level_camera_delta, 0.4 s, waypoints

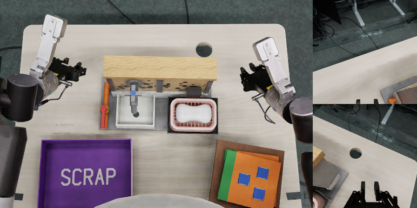R 239 953 334, -26 69 68, 90 -8 43, 18. L -220 951 349, 21 79 58, 94 0 -34, 28. Camera 1092, 0 97 25, 100 0 0

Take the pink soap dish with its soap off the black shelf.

R495474401487452482499 L506498441475513511499
